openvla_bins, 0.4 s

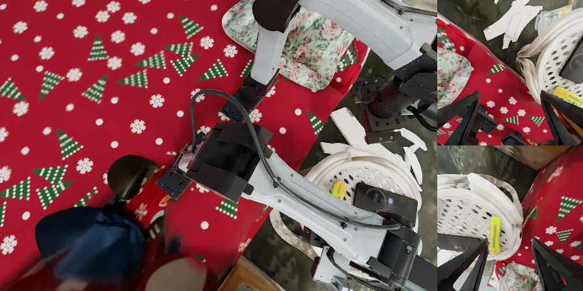R 242 190 549, 11 19 98, -97 -20 14, 71. L 355 -64 577, 19 21 96, 9 97 -23, 98. Camera 1110, 0 -24 -97

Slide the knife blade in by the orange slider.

74 124 115 92 99 68 255 128 128 128 128 128 128 254
